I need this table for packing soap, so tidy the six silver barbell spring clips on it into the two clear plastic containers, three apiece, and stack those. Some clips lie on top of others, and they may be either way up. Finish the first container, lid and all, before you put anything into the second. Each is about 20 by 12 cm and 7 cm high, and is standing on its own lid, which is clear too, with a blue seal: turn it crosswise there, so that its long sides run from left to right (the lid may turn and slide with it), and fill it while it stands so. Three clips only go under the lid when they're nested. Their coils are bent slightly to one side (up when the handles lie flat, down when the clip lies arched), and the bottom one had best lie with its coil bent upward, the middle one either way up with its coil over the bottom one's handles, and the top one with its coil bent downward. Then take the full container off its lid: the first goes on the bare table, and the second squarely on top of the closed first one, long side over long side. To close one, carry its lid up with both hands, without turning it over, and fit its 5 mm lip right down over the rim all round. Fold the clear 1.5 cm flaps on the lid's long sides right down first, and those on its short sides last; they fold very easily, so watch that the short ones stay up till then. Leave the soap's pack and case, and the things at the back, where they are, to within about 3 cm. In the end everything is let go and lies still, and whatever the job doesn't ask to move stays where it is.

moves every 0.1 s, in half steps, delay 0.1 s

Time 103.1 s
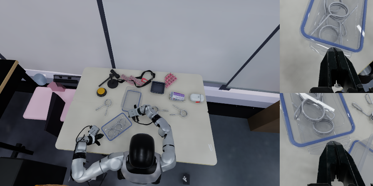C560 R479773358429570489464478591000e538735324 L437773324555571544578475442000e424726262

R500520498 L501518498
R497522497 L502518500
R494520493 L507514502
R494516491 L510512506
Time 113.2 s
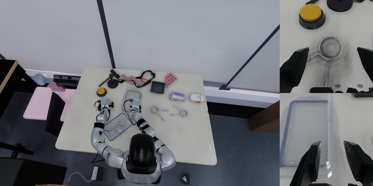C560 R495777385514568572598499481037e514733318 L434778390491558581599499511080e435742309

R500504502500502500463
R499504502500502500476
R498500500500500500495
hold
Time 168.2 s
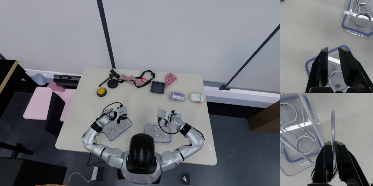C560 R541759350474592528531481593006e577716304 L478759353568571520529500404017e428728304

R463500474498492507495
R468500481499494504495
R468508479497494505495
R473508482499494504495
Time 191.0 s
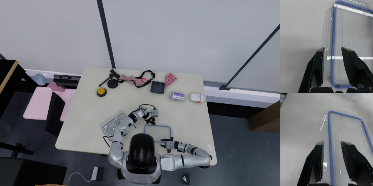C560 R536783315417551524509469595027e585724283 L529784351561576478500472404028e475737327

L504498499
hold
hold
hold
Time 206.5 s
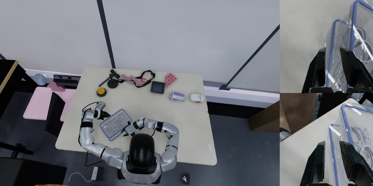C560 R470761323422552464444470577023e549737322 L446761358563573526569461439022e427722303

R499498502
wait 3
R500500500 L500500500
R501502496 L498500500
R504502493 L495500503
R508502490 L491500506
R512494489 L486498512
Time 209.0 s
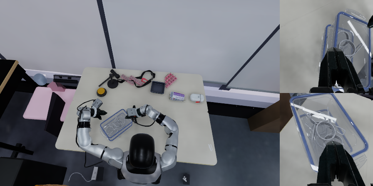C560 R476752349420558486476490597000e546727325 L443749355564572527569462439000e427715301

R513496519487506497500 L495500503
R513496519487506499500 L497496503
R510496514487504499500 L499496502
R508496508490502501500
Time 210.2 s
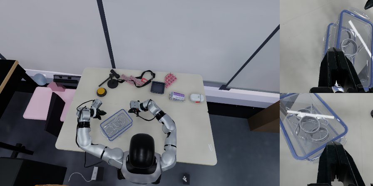C560 R480752359419558490488500599000e543725325 L443749355563572528570463439000e427715301

R499498488496494499500
R499498488498494499500
R499498490
R500500492
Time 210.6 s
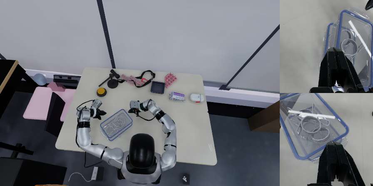C560 R480751358419558489487501599000e543725325 L443749355563572528570463439000e427715301

R501500496
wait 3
L502500500e500500500
L504502499500502500500e500502500
L510504498500504498500e500504500
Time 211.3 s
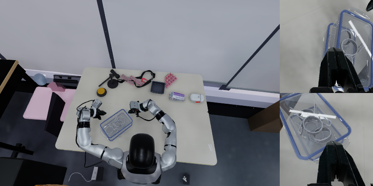C560 R480751357419558488486501599000e543725325 L442749355563572529570463439000e427716301

L513506495499506496500e498508500
L519508493499508494500e498512500
L525506494500508492500e498514500
L529506493500508492500e498516499
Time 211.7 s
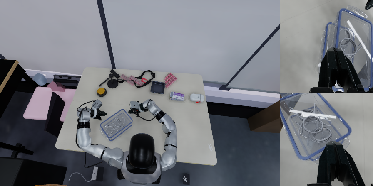C560 R480751357419558488486501599000e543725325 L444750354565571527568460438000e426717301

L529506491500510492500e497518497
L531506490501510489500e497520497
L528504489501510489500e497520495
L528502487503508489500e494522491
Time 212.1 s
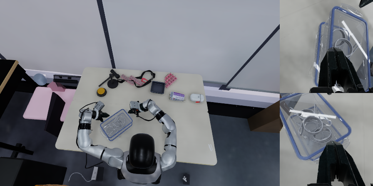C560 R480751357419558488486501599000e543725325 L449753352571567522562455436000e426720299

L525500485503508489500e495522489
L522498482505506488500e494524485
L520494482507506488500e493522481
L515492480508504490500e492522477
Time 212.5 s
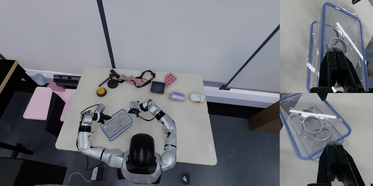C560 R480751357419558488486501599000e543725325 L452754349576562520558451435000e425724297

L510488481508502492500e492520475
L505488478508500492500e493520473
L500486477511498493500e492518469
L496484476511496495500e493516465
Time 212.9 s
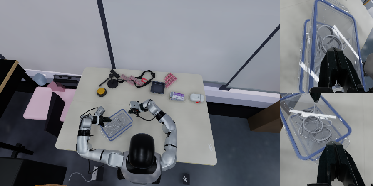C560 R480751357419558488486501599000e543725325 L453755344579557521555449434000e423728292

L492480477512496499500e493514463
L486480477513494501500e494510462
L481482474511492503500e495506458
L479480472512490505500e495502458
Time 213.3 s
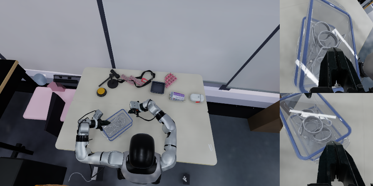C560 R480751357419558488486501599000e543725325 L450753339579555527557450434000e422730286

L479478472510490508500e497500457
L477478473511490512500e498496459
L475480473510490514500e500494459
L475480473508490516500e500490461
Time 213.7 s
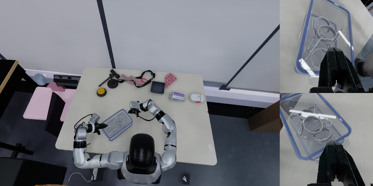C560 R480751357419558488486501599000e543725325 L446751334575557534563455436000e422730278

L475480475508490516500e501488463
L475482475506490517500e503486464
L475484475506490517500e504486466
L480484476504492517500e505486470
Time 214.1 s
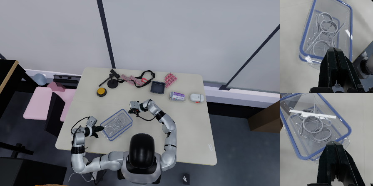C560 R480751357419558488486501599000e543725325 L441748329566563541571464439000e422727271

L481486480504492517500e504486474
L483488482503492518500e505486478
L483490484502494514500e503486481
L486494485499494513500e504488484
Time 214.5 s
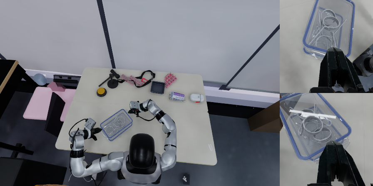C560 R480751357419558488486501599000e543725325 L439745326560567544575471441000e422725268

L487496489501496510500e503492487
L492498492500496506500e502496491
L492502494e500498494
L495504495
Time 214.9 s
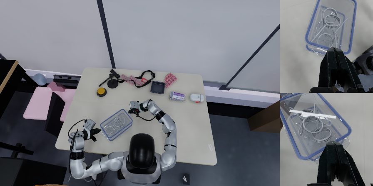C560 R480751357419558488486501599000e543725325 L438744325556569545577475442000e423724266

L495506495
L495506495
L495506495
L495504497
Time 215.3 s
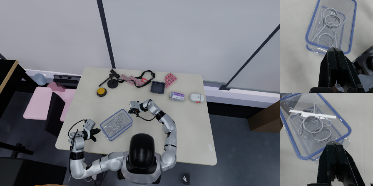C560 R480751357419558488486501599000e543725325 L438744325556569545578475442000e423724266

L498502499
hold
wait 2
L502516500
L504532499
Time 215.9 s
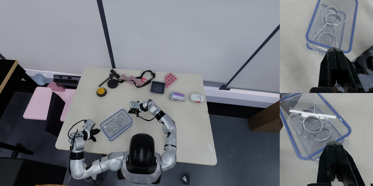C560 R480751357419558488486501599000e543725325 L437745325555570545578475443000e423724265

L506544500
L510546499
R507512502 L510542499
R511524503 L510538499
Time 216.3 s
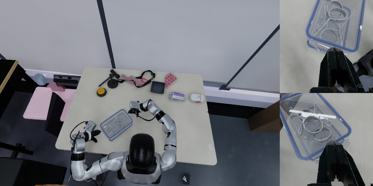C560 R480751357419558488486501599000e543725325 L437751324554571546579476444000e423727264

R511524503 L508524500
R510524506 L506522500
R507522504 L504520499
R505520505 L502516500
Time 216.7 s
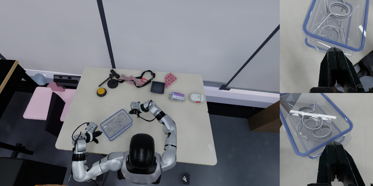C560 R481755358419557487486502599000e544727325 L438756324555570546579475444000e424729263

R500518500 L504512501
R498518499 L505512503
R497518497 L505512503
R492514494 L510510506
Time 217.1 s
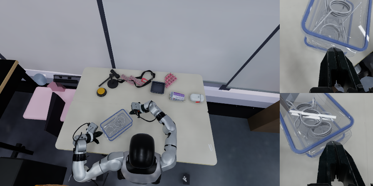C560 R482757358419557488486502599000e544728325 L438758324555570546579475444000e424730263

R489512490 L512508507
R489510490 L512504505
R494508493 L509502502
R496506493 L511500501
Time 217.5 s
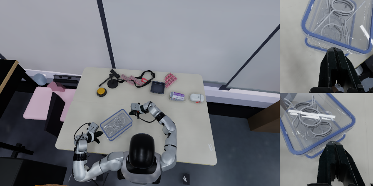C560 R481758358419558489487501599000e544729325 L439760325553571546580476444000e424731263

R497506495 L511498501
R497506495 L511498501e498490500
R497506495 L511498501
R496504493 L509496502
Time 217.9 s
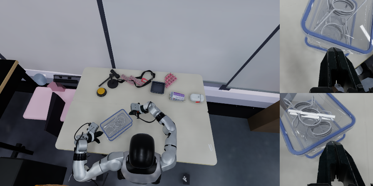C560 R481759358419558489487501599000e544729325 L439760325553571545580475445000e424730263

R497502495 L507494502
R497502495 L505494503
R497500495 L504496501
R497500495 L504496501
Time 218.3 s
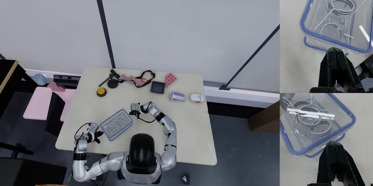C560 R481759358419558490487500599000e544729325 L439760325554571545580475445000e424730263

R497500495 L504496501
R497500495 L504496501
R497500495 L504496501
R497500495 L504496501
R497500495 L504496501
R497500495 L504496501
R497500497 L504496501
R497500495 L504496501
R500500498 L502498500
R502500500 L500500498
R505500503 L495500495
R508500506 L490500494
R513496511 L483496490
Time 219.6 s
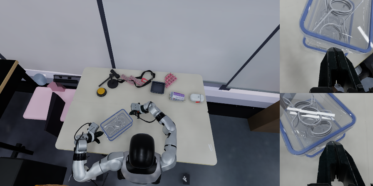C560 R481759358419558488486501599000e544729325 L440760325556570545578475443000e424730263

R520492515 L476494486
R524484521 L473488484499496504500
R524474529504506499500 L469484485499494504500
R527456532506506499514 L472466487499494504514
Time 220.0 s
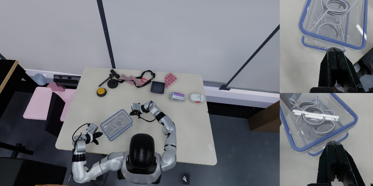C560 R482758357419557484482504598000e543729325 L439757323558569544576474440000e424729261

R527442534504508499507 L470452487499492504506
R529448534504508499537 L467460486497492505537
R532466535504510499532 L467476484497492505533
R529480534504508501522 L469490485497492505523e507474486
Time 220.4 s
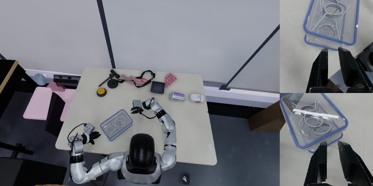C560 R485752360420558483482503598026e542724326 L436750320558569544576475440026e425725260

R524482531504508501505 L472496487499494504505e506472484
R522482529504508501500 L477494489500494502500
R524482529506508500500 L478492493
R524484529506508500500 L479494489500494502500
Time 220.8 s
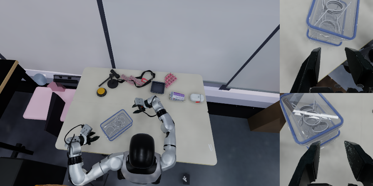C560 R487750362419557484483504598039e540723326 L433749318557570544576476440039e425722258

R523484527506508499500 L476498488499492502500
R518486522504506499500 L479500491497492503500e506480492
R515488519504506499500 L482504494497492503500e505480495
R513490517504508499500 L487502497499494502500
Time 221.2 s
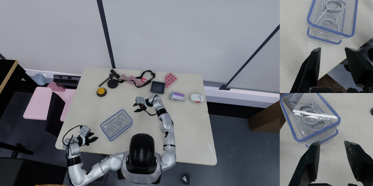C560 R489749364419557483482504598039e538722326 L431748316556570543577475441039e426721258

R515490517506508499500 L490500501
R513490517506508499500 L487502499499492502500
R513492517506508499500 L487504499497492503500
R510494514504506499500 L489502499498494500500
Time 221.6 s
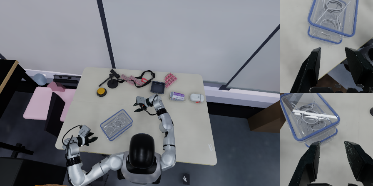C560 R490749364419557485483503599039e538722326 L431748317556570544577476441039e426719257

R504496507 L494502500
R503496505
hold
hold
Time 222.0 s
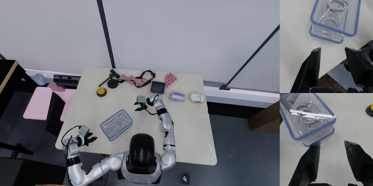C560 R491748366419558487486502599039e538721326 L430748317555570545578476442039e426719257

hold
hold
hold
hold
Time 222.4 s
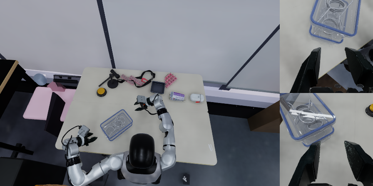C560 R491748366419558487485501599039e538721326 L430748317555570545578476442039e426719257

hold
hold
hold
hold
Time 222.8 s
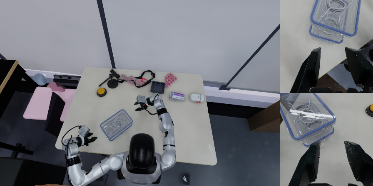C560 R491748366419558487485502599039e538721326 L430748317555570545578476442039e426719257

hold
hold
hold
hold
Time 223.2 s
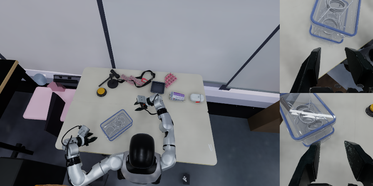C560 R491748366419558487485502599039e538721326 L430748317555570545578476442039e426719257

done
